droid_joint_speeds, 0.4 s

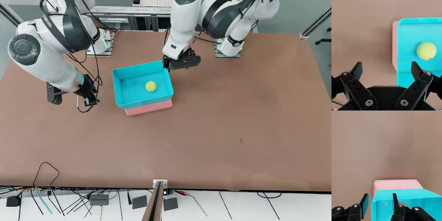R joints 29 15 -10 -91 3 100 96, 565 -300 323, -11 -3 -99, -96 -24 12, 45. L joints -15 9 -33 -103 5 110 -63, 408 83 321, 0 0 -100, 22 -98 0, 88. Camera 839 30 935, -32 0 -95, -2 100 0

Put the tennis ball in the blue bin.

[0.00, 0.00, 0.00, 0.00, 0.00, 0.00, 0.00, 0.49, 0.00, 0.00, -0.01, 0.00, 0.00, 0.00, 0.00, 0.00]
